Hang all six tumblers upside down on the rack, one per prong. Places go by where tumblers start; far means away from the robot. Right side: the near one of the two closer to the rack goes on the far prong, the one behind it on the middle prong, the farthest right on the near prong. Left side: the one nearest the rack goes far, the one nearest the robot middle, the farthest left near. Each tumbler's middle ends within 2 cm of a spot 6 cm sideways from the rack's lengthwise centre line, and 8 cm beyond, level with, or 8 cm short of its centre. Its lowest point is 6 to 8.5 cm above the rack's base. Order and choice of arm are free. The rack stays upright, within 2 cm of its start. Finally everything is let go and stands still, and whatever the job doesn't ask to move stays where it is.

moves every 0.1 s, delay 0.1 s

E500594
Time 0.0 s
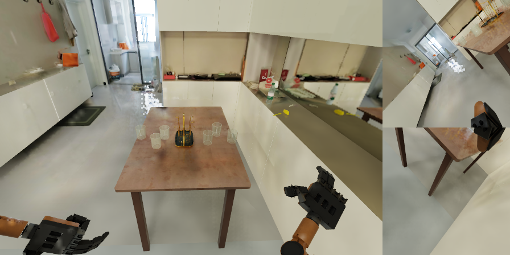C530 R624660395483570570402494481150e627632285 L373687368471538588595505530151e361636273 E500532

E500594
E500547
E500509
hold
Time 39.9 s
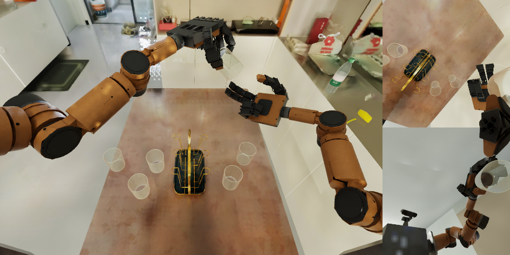C548 R557605401440420500580440493106e616626290 L526581402545589489517504598045e417587319 E500549

hold
R498505498502500495500e503501499
R494519493508499483500e510503497
R492539486516497467500e518505493
R494556480523495453500e526507489
R501569475529492444500e534507485
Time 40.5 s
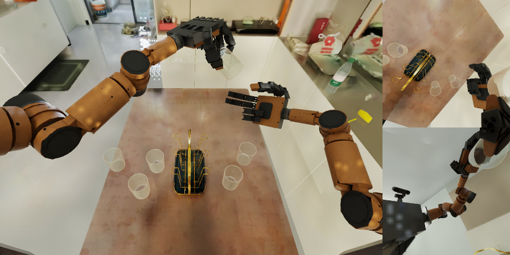C548 R554618397415450485552417481106e622627288 L526581402545589489517504598045e417587319 E500549

R511575470532487439500e539506483
R522573467534482437500e543503482
R529565467535478438500e544500480
R530552466533476443500e542497480
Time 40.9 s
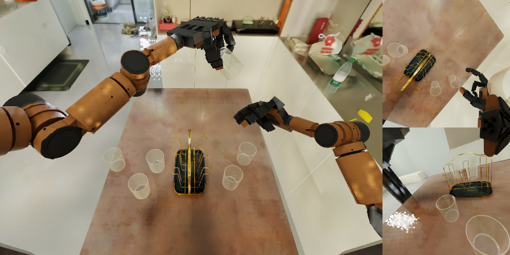C548 R561650384423553464479426436106e638629281 L526581402545589489517504598045e417587319 E500549

R526538467529476450500e539494482
R520526469524478460500e533493485
R513515475518482472500e526493488
R506508484510489484500e515495493
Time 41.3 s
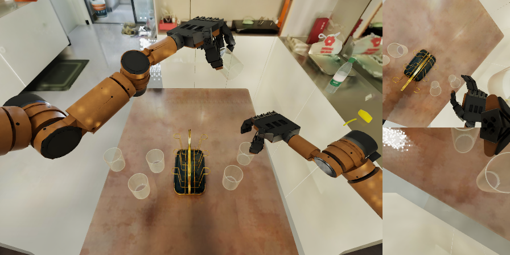C548 R572664371490598484473482405106e654627274 L526581402545589489517504598045e417587319 E500549

R502503494503497495500e505498498
hold
hold
hold
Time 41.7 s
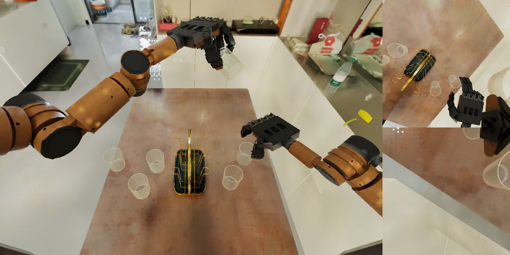C548 R573666368499599489478489403106e657626273 L526581402545589489517504598045e417587319 E500549

hold
L503503493501502502500e500501499
L512511473503508506500e499505497
L519524448506514512500e497510495
L519539428508518518500e494515493
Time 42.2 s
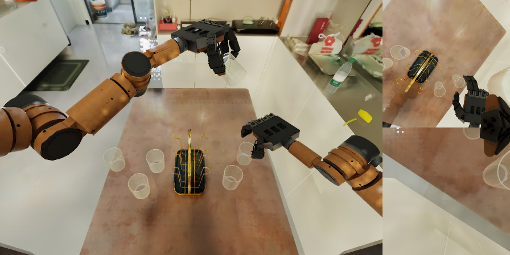C548 R573666368499599489478490403106e657626273 L530584393537592488526502597045e417589318 E500549

L510553419509520523500e493518492
L498563416509519526500e492519490
L485566421509515526500e490520490
L473564433508511525500e490519490
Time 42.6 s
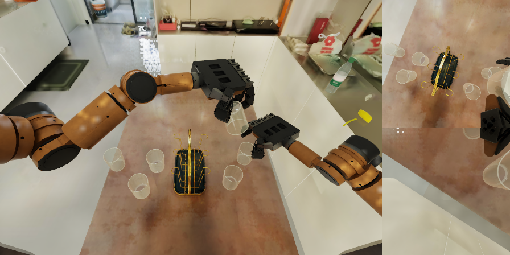C548 R573666368499599489478490403106e657626273 L532609357498600494552506585045e414596314 E500549

L467555447508508523500e491517490
L467543461507505519500e493514491
L473529473505502513500e494511493
L484515486503500507500e496506496
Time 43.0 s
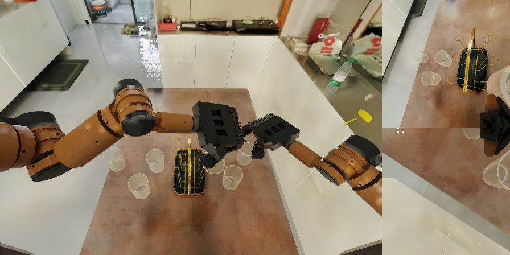C548 R573666368499599489478490403106e657626273 L518631336466594506557515581044e410603310 E500549

L494505496e498502499
hold
hold
hold
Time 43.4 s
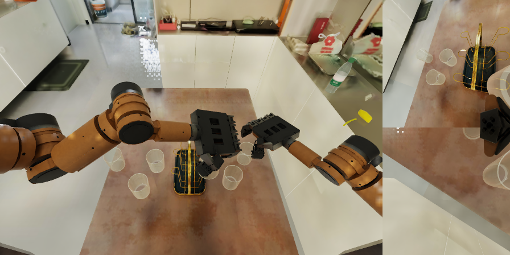C548 R573666368499599489478490403106e657626273 L515634333462592508556516581045e409604309 E500549

hold
R499506502 L498506500
R497511504 L496512501500501501500
R498510502 L497514501
R499509500 L499513500e502513484
R500509499 L499513499e503514482
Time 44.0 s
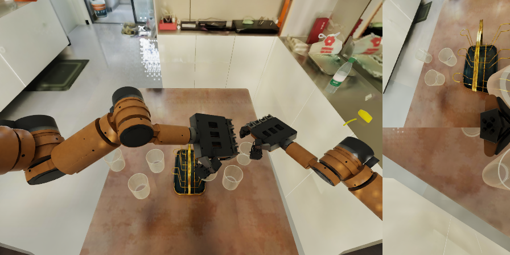C548 R572670369499599490478490403106e655627273 L514638334462592509557516581045e408606308 E500549

R500509499 L500515497
R500509500 L500514500
R500508500 L500514500
R500508500 L499514500
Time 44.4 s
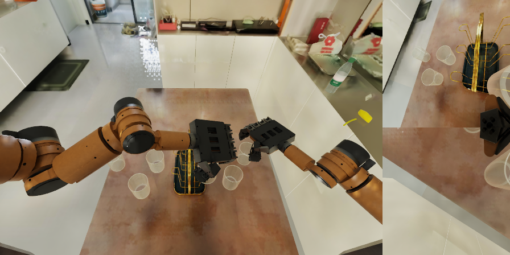C548 R572673369499599490478490403106e654627271 L514644334462592508557516581045e407610304 E500549

R500506499 L499509500
R500506499 L499509499
R500508500 L498512500
R500508500 L498514500
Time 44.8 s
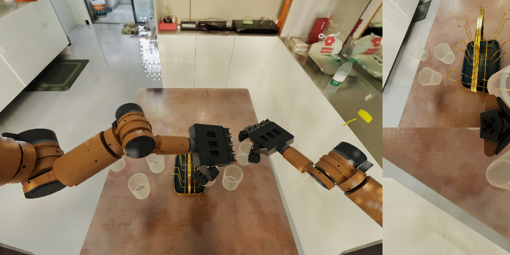C548 R572676369499599490478490403106e654628270 L514649333462592508557516581045e406611302 E500549

R500508500 L498514500e498506493
R500509499 L498514500
R500509499 L498514499
R500509500 L498514499
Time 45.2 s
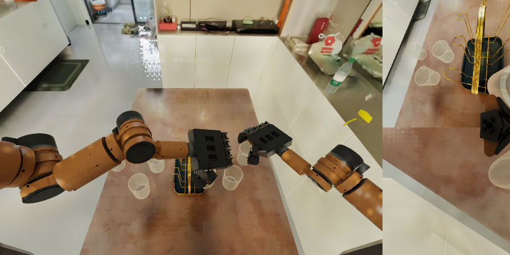C548 R572680369499599490478490403106e652628269 L513655334462592508557516581045e405614300 E500549

R500506500 L499509499
R498505503500500499485 L499506500
R497508507501500499485 L499507500
R498505504500500500460 L499505500500500500540
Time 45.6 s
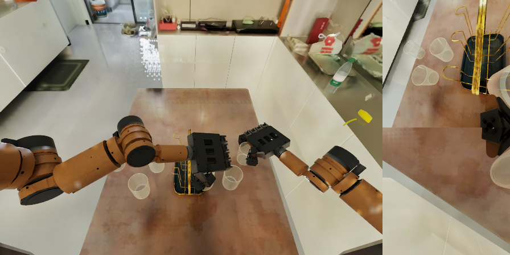C548 R572683370500599490478490403091e651629269 L513659334462592508557516581045e404615300 E500549

R500501500500500501460 L500502500500500500540
R500499500500499500482 L500500500500500501516
R500501500500500500494 L500500500500500500505
Re498501498
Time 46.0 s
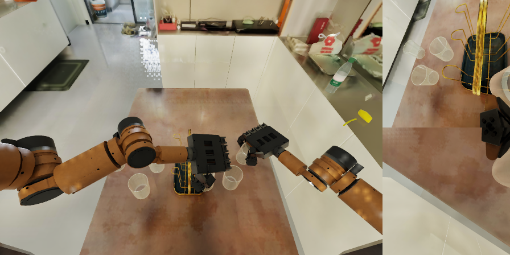C548 R571684371500599490478490403047e650629270 L513660333461592508556517581086e404615300 E500549

hold
hold
hold
R500496500 L500494500
R500492500 L500488500
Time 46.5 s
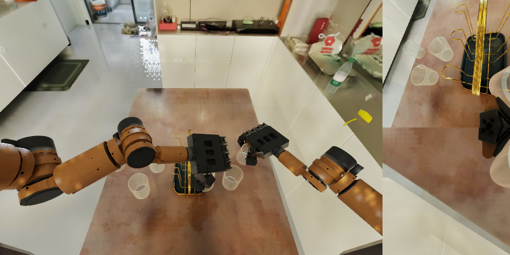C548 R571684371500600490478490403045e650629270 L513659333462592508557517581087e403615300 E500549

R500491500 L500486500
R500491500 L500486500
R500494501 L500492501
R500494501 L501492501500500500519
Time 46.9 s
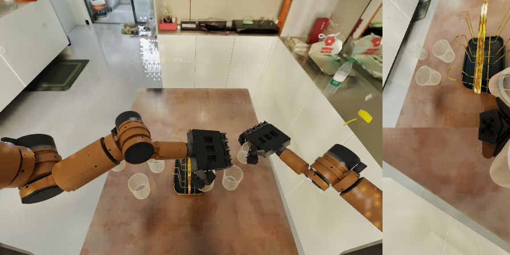C548 R571680370500600490478490403045e652629270 L512654333462592508557516581086e404614301 E500549

R500492500 L500487500500500500519
R500491501 L500485500500500500505
R500490501 L500486501
R500494501 L501492501
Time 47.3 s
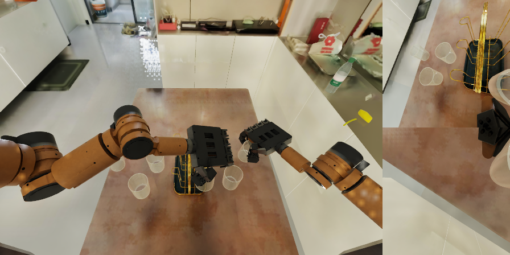C548 R571677371500599490478490403044e653628271 L512649333461592508556517581106e405613302 E500549

L501498500
hold
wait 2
L504496504500499498500e502499501
L514484515498498494500e505495504
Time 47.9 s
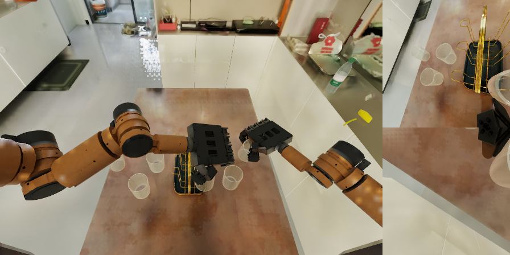C548 R571676371500600490478490403044e653628272 L513647334462592508556516581106e406611302 E500549

L524468529496496488500e510489509
L532451544495493482500e512484512
L533437557494491478500e515480514
L528426568493488475500e516477515
